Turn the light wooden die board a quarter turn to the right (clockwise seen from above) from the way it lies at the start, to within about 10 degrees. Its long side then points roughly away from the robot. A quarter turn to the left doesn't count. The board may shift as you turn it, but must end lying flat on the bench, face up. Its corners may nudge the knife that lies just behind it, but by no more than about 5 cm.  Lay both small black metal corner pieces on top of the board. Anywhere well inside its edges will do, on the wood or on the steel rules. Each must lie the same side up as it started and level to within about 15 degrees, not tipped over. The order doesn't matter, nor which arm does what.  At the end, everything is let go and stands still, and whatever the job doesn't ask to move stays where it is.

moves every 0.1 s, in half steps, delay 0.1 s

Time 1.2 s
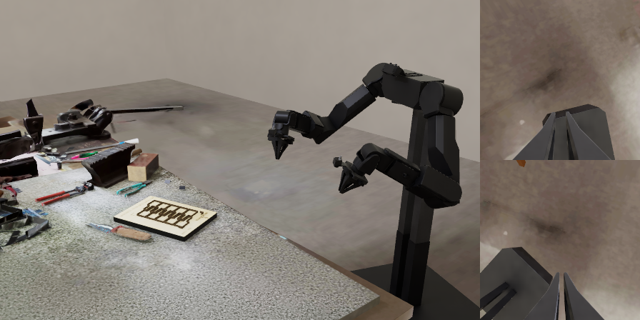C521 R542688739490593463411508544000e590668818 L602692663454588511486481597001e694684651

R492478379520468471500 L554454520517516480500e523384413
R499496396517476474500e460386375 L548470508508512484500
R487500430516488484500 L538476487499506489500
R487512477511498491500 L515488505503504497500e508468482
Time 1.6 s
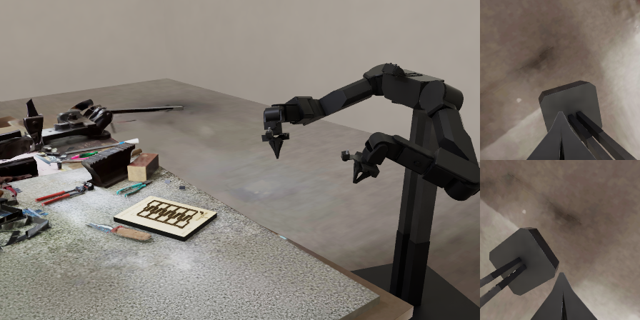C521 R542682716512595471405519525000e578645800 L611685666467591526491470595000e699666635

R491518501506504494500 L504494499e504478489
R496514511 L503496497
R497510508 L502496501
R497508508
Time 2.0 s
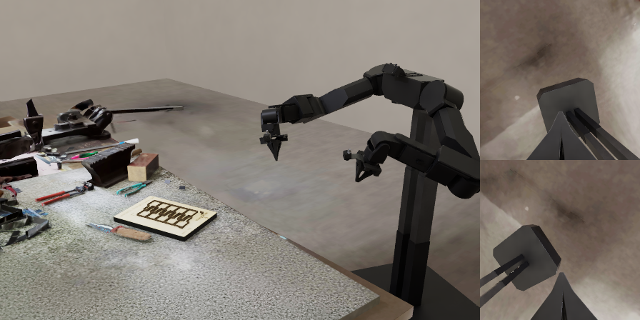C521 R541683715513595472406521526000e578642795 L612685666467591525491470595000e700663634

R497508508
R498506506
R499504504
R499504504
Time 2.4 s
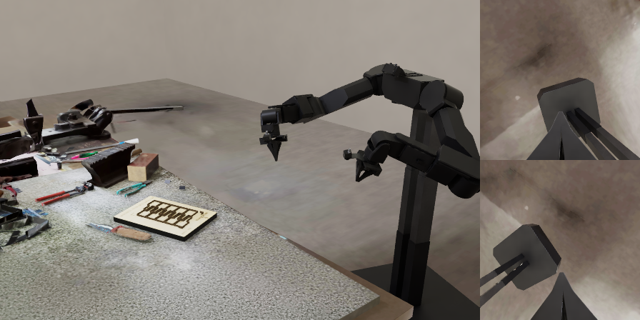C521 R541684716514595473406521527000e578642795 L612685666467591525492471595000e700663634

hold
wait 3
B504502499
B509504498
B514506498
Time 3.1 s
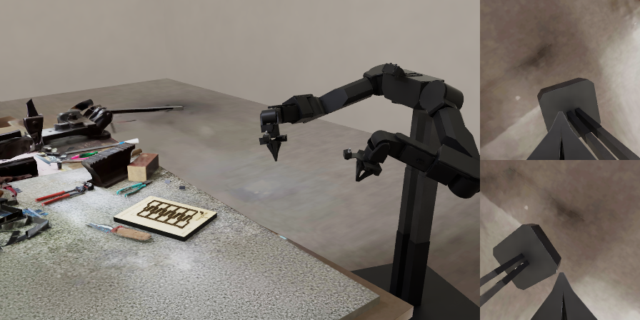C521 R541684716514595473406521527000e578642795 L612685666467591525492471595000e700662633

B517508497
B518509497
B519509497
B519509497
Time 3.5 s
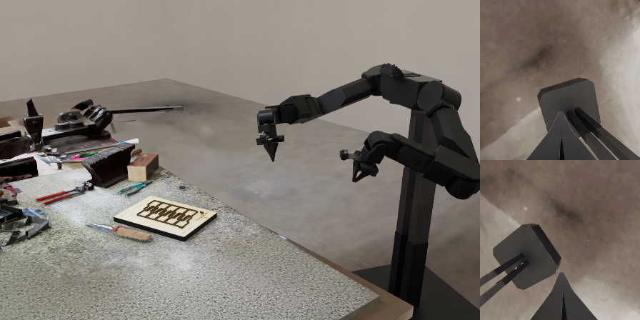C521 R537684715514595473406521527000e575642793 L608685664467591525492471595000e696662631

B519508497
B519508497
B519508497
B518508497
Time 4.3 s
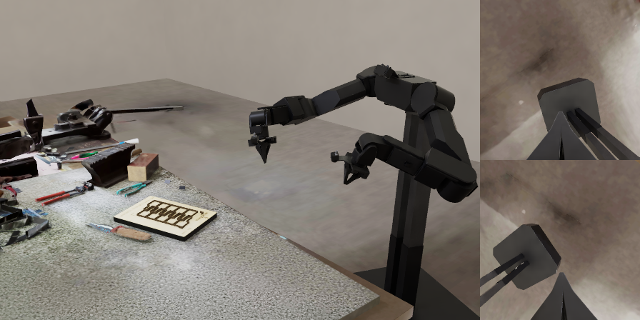C521 R529684710513595473406521529000e567642788 L599685658467591525494471596000e686662624

B519509497
B519508497
B519508497
B519508497
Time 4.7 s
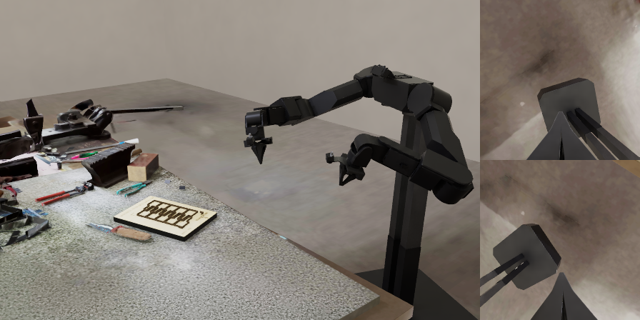C521 R525684707513595473407521529000e564642785 L594685655467591526494471596000e682662621

B519509497
B518509497
B518509497
B518509497
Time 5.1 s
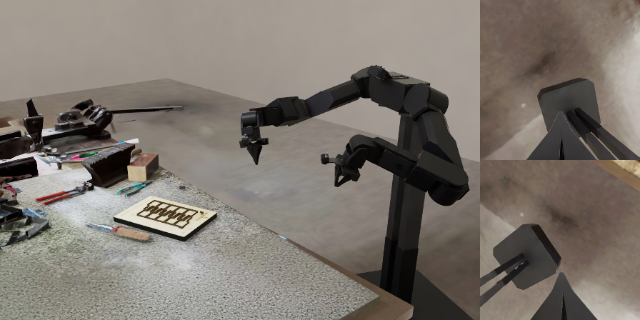C521 R520684705513595473407521530000e560642783 L590685653468591526495471596000e677662618

B519508498
B519508498
B519508497
B519509497
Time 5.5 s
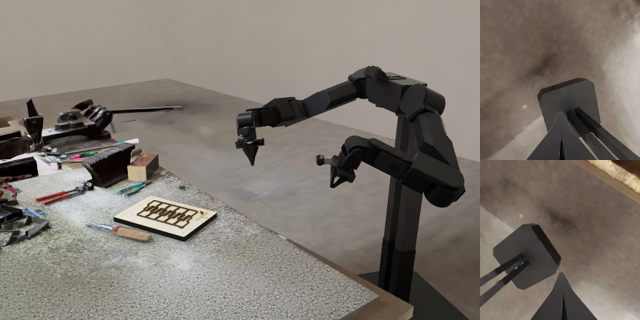C521 R516684703513595473407521530000e556642780 L586685650468591526495471596000e673662614

B519509497
B518509497
B518509497
B518508497
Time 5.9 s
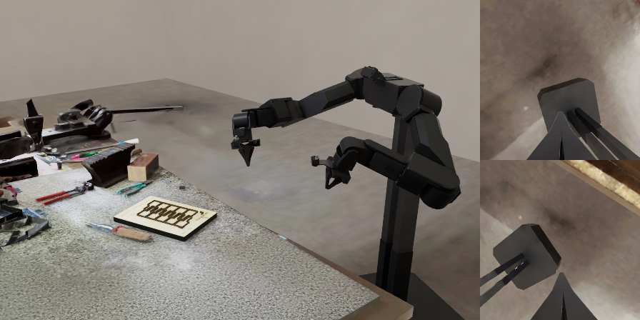C521 R512684701513595473407521531000e552642778 L581685647468591526496471596000e668662611

B519508497
B519508497
B519509497
B519509497
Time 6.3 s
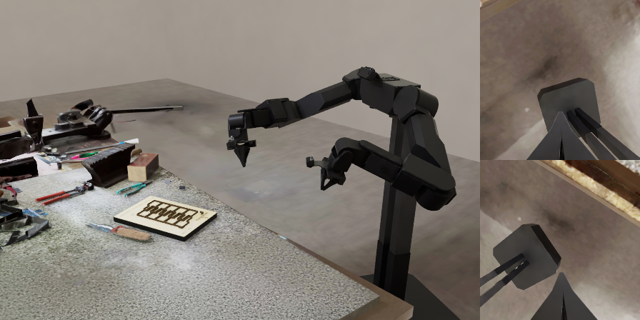C521 R508684698512595473407521531000e549642775 L577685645468591526496471596000e663662608

B519509497
B519509497
B519508497
B518508497
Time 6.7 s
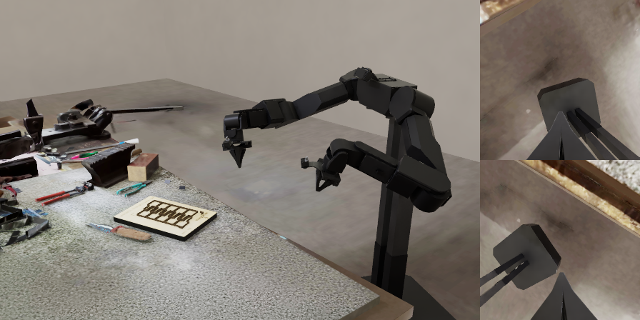C521 R504684696512595473408521532000e545642773 L572685642468591526497471596000e658662605

B518508497
B518509497
B518509497
B519509497
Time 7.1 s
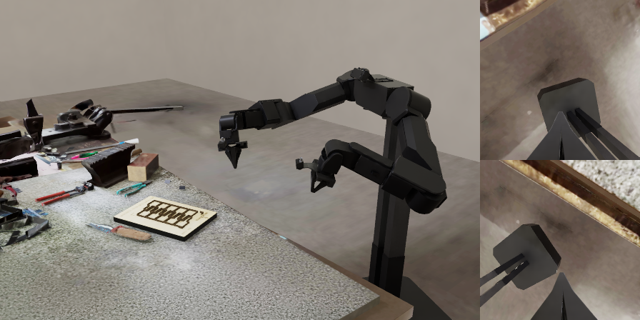C521 R500684694512595473408521532000e541642770 L568685640468591527498471596000e654662602

B519509497
B519509497
B519508497
B519508497
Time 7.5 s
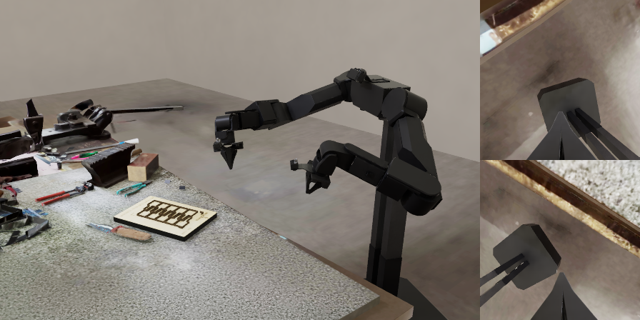C521 R495684692512595473408521533000e537642768 L563685637468591527498471596000e649662599

B519508497
B518509497
B518509497
B518509497
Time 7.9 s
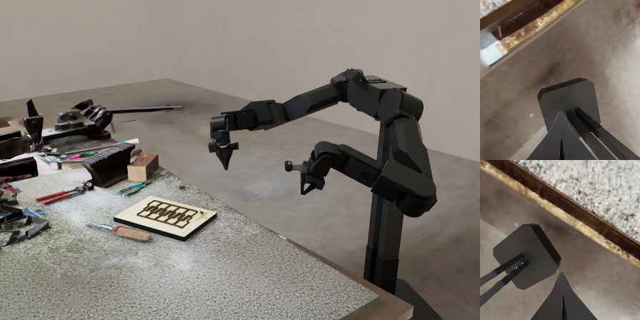C521 R491684690512595472408521533000e534642766 L558685635469591527499471596000e644662596

B519509497
B519508497
B519508497
B519508497
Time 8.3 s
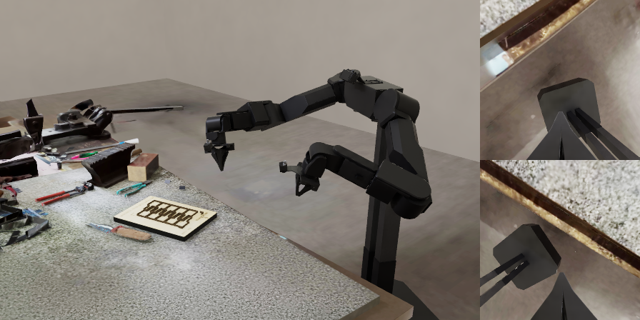C521 R487684688512595472408521534000e530642764 L554685632469591527499471596000e639662593

B519509497
B518509497
B518509497
B518509497
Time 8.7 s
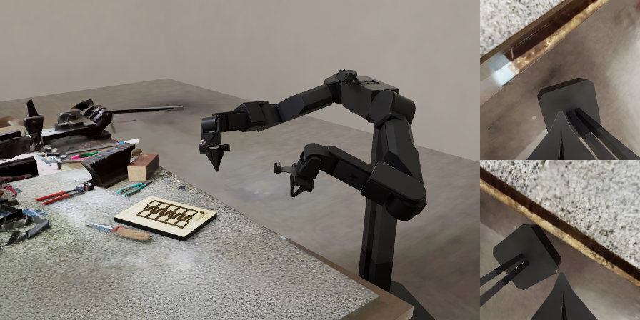C521 R482684686511595472409521535000e526642761 L549685630469591527500471596000e634662590

B519509497
B519509497
B519508497
B519508497
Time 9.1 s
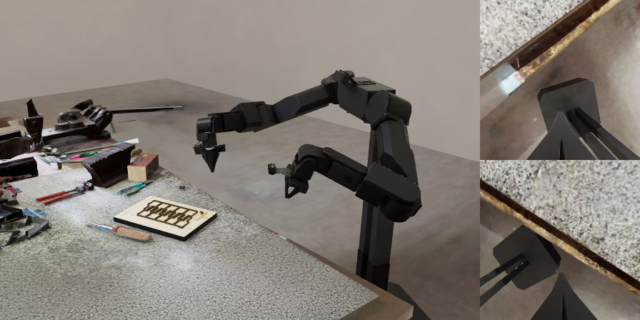C521 R479684684511595472409521535000e523642759 L545685628469591528500471596000e630662588

B519508497
B518509497
B518509497
B518509497
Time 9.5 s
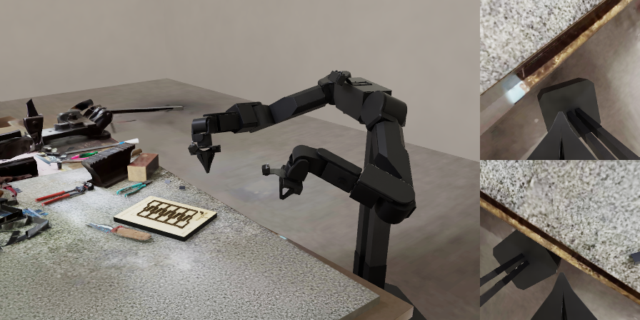C521 R474684682511595472409521536000e518642757 L540685625469591528501471596000e625662584

B518509497
B519508497
B519508497
B519508497
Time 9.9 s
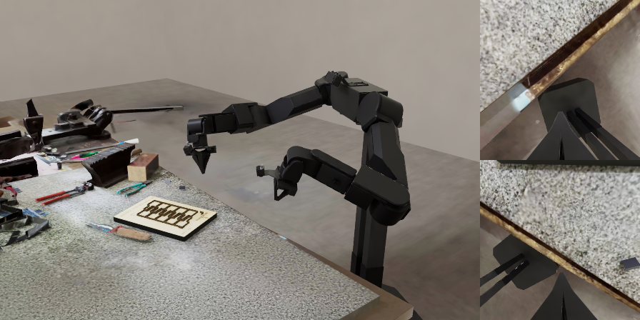C521 R470684680511595472409521536000e515642755 L535685623469591528502471596000e620662582

B519509497
B519509497
B519509497
B518509498
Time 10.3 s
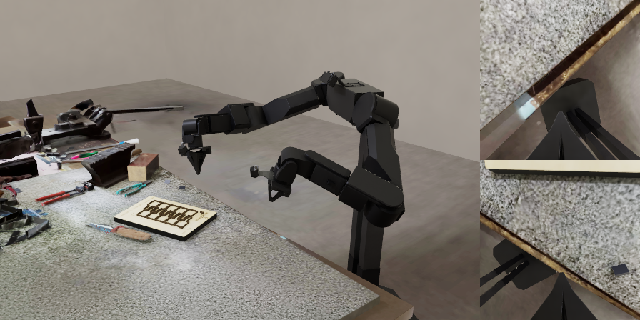C521 R465684678511595472409521537000e511642752 L531685621470591528502471596000e615662579

B518509498
B518509497
B518509497
B519508497
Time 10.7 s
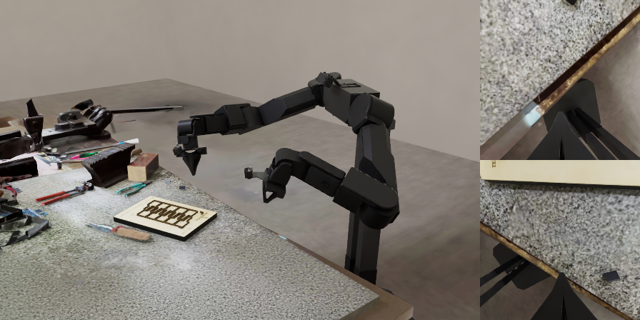C521 R461684676511595472410521537000e507642750 L526685618470591528503471596000e610662576

B519508497
B519508497
B519509497
B519509497
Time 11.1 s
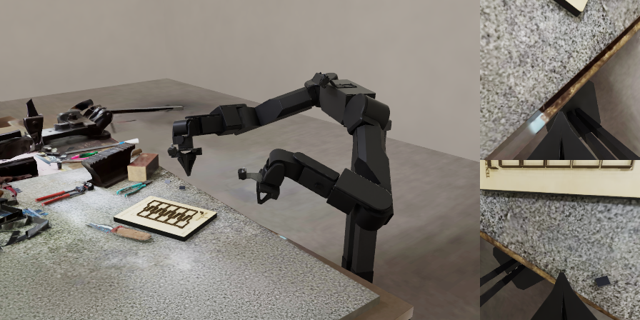C521 R457684674510595472410521538000e503642748 L521685616470591529503471596000e605662573

B518509497
B518509497
B518509497
B519508497
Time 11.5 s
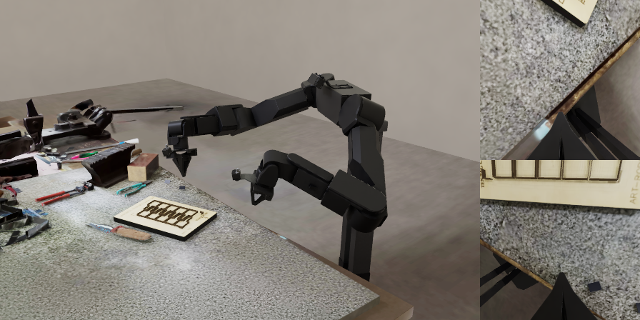C521 R452684672510595472410521538000e499642746 L517685614470591529504471596000e600662570

B519508497
B519508497
B519509497
B518509497
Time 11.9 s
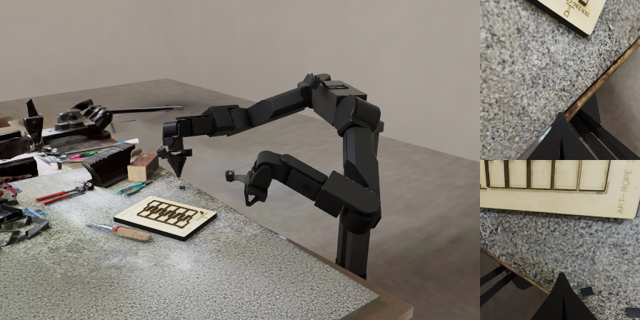C521 R448684671510595472410521539000e495642744 L512685612470591529504471596000e596662568

B518509497
B518509497
B519509497
B519509497
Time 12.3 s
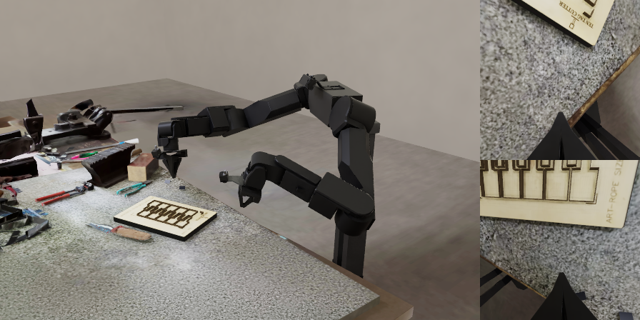C521 R444684669510595472411521539000e491642742 L507685609470591529505471596000e590662565

B519509497
B519508497
B518508497
B518508497
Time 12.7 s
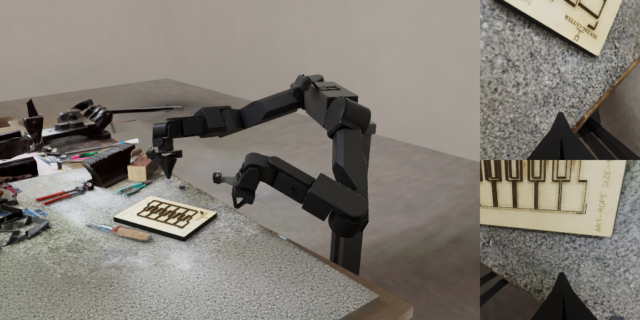C521 R439684667510595472411521540000e487642740 L502685607471591529506471596000e585662562

B518509497
B518509497
B519509498
B519509497
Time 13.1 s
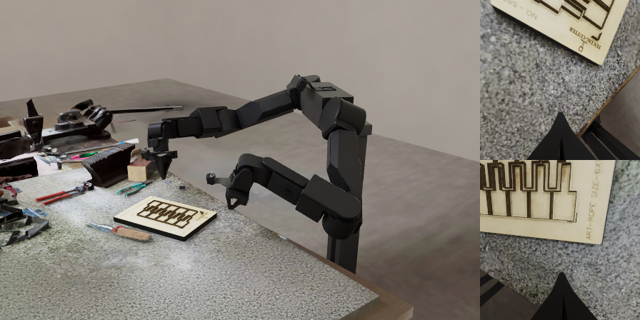C521 R435684665510595472411521540000e483642738 L498685605471591529506471596000e580662560

B519509497
B519509497
B519509497
B518508497
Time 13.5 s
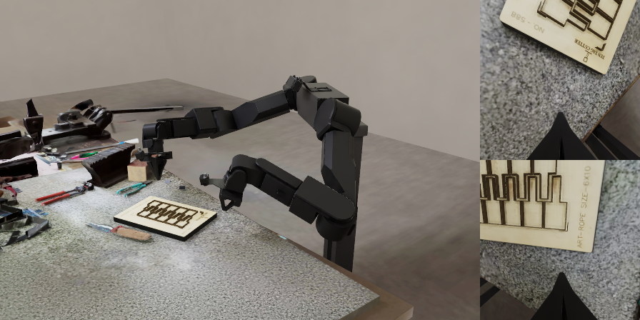C521 R430684664509595472411521541000e479642736 L493685603471591530507471595000e575662557

B518508497
B518508497
B518509497
B519509497
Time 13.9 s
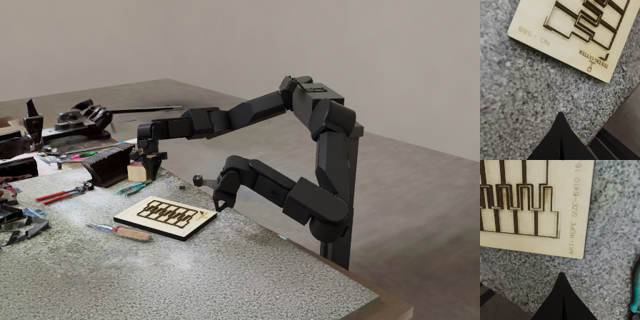C521 R426684662509595472411521542000e475642734 L488685601471591530507471595000e570662555

B519509497
B519509497
B519509497
B519509497
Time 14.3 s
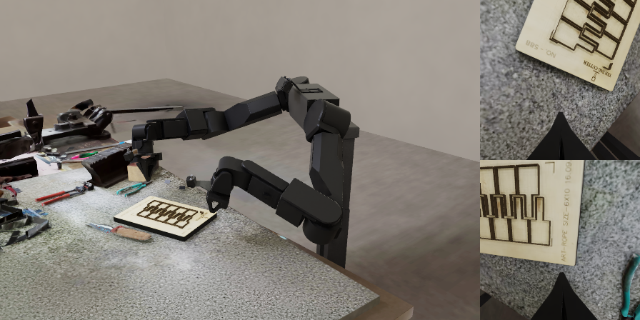C521 R422684660509595471412521542000e471642732 L483685599471591530508471595000e565662552

B518509497
B518508497
B518508497
B518508497
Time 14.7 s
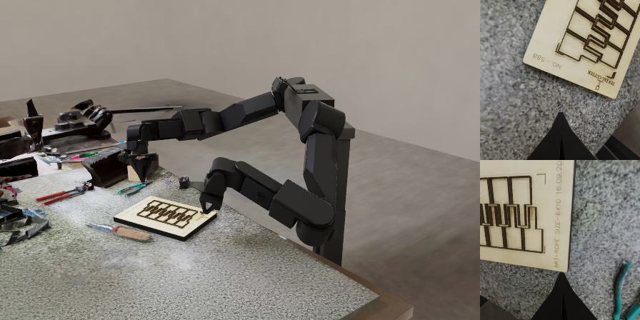C521 R417684659509595471412521543000e467642730 L479685597472591530508471595000e560662550

B519509497
B519509497
B519509497
B519509497
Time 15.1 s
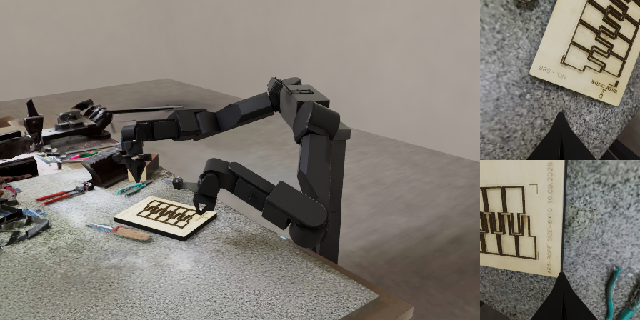C521 R413684657509595471412521543000e464642728 L474685595472591530509471595000e555662548

B519509497
B518509497
B518509497
B518508497
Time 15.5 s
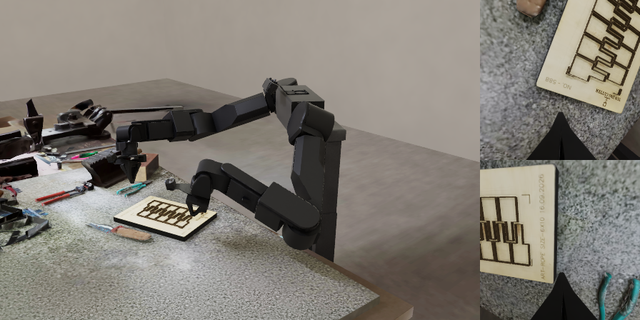C521 R408684656509595471413521544000e459642726 L469685593472591530510471595000e550662545

B514506498
B509504499
B505503500
hold
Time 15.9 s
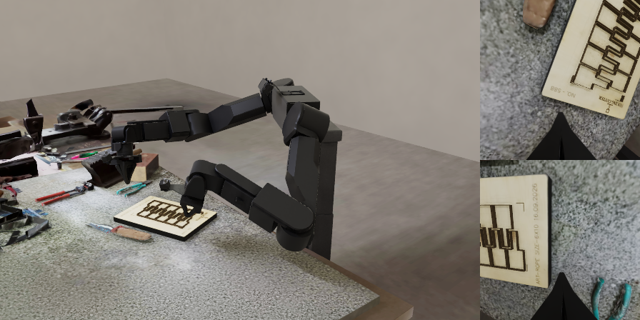C521 R405684654508595471413521544000e457642725 L466685592472591531510471595000e546662543

hold
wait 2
R529516508 L516522516
R559532514 L532540533
R563564513 L537566535e521496495
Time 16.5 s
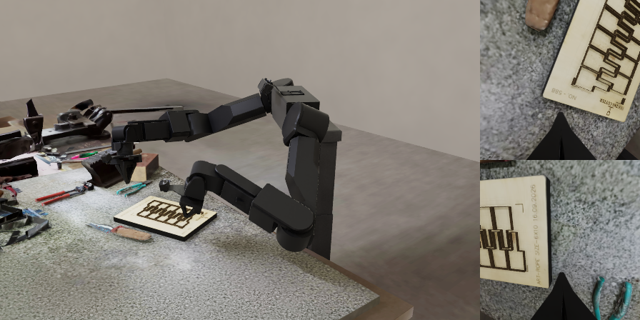C521 R408685656507596471414520546000e457644727 L467687592470591530508471596000e547662543

R550590503500494500500e512532530 L526576530503506496500e515488492
R527576496e503506508 L522564505497504492500
R513556506506496501500 L512554500499500494500
R501534504 L505542497
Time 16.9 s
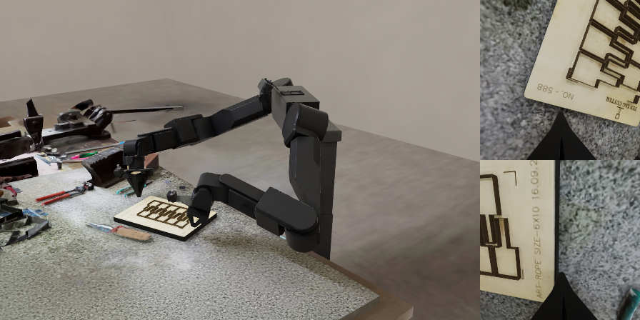C521 R414698656507595471413520544000e459648733 L470698597471590532511470595000e549662542

R503532505 L505536495e499486494
R508528503e496492497 L502522498e495484491
R508520501e496490499 L507514493
R501508508 L501510496
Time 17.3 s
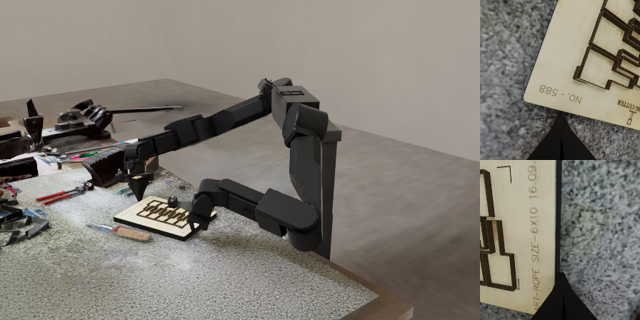C521 R416704656509595471413522544000e459648733 L470701598472591532511470595000e550661542

R494492501 L501508496
R494492501 L501508496
R494492501 L501508496
R494494501 L501506496
R496498501 L500504498
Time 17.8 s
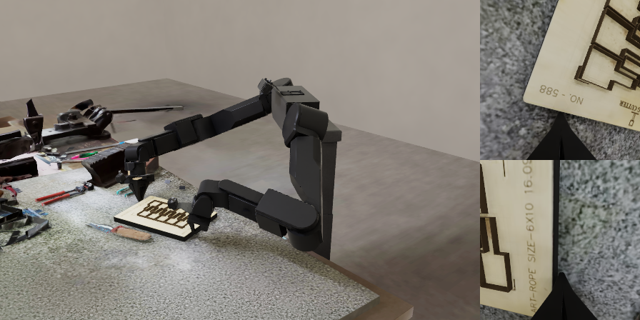C521 R415703656508595471413521544000e459648733 L470702597472591532510470595000e550661542

hold
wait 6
R504500499 L498502500
R511500495
R515502496 L494502501
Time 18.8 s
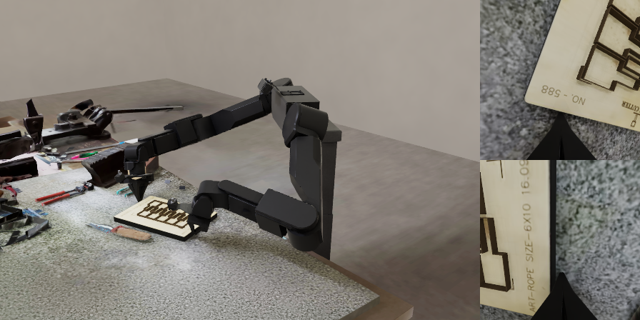C521 R415703657508596472413521545000e458647733 L470702597473591531510470595000e550661542

R519502495e495484507 L492502503
R520506499498496498500e494480511 L486500496e485484494
R515500510500494500500 L482496496500502500500e483480492
R519496509496494497500 L484496488498504498500
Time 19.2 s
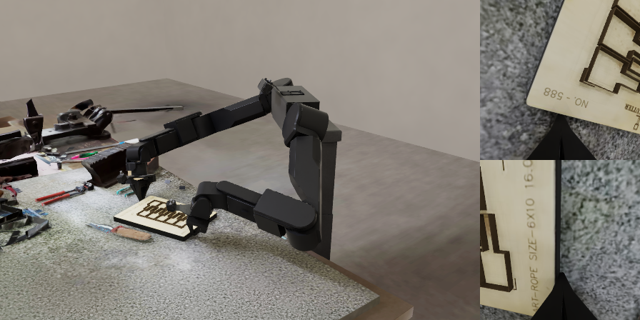C521 R416703658508596472413520545000e458645735 L469703597474591532510470595000e548660541

R527498508494492497500 L480496483498504500500
R535500513494492497500 L474496480500504500500
R542502518493492495500e505490539 L470496482500504498500
R552506521491490495500e509490550 L464496485500504498500e470484498
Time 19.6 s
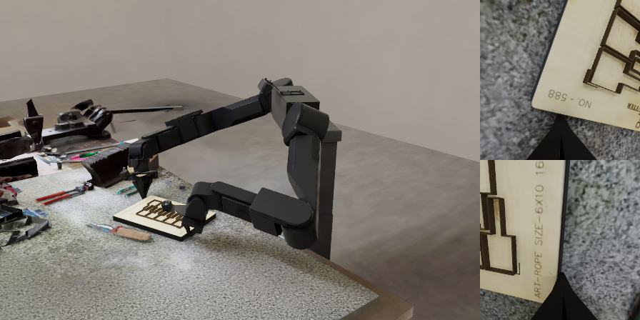C521 R419702661509594467413524542000e459644741 L466703594478592532514471595000e545657541

R558510530496486499500 L461496491502506498500e464482499
R564500521492486501500 L463496493500508498500
R568502520490486499500 L464498495500506498500
R576510521492488499500 L460498509502506498500
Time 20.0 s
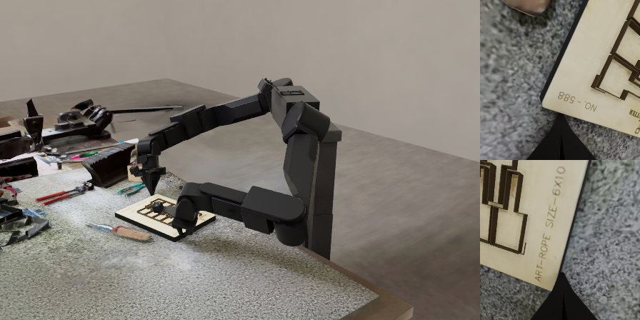C521 R426700669509593466410522537000e462642752 L460702592481593533518470594000e539655541

R576514523494490501500 L460498515502508498500e452492509
R582514522496486501500 L459498520502508498500e450488509
R586516518498486502500e524510544 L463498519500510498500
R585518516498488502500e523510540 L462500525502510498500
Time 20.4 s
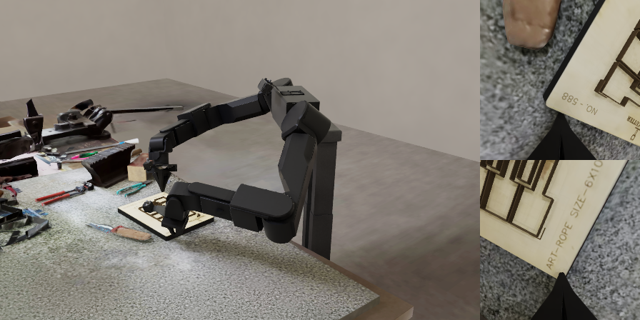C521 R436700675506593464407518532000e466642762 L454702593486593534522470593000e532653542

R582516518500488502500 L460500527502508498500
R577510515498490502500 L460500529502508498500e447486515
R577510513498488502500 L458498528500510498500e443478514
R574510508499488504500 L460498525496512499500
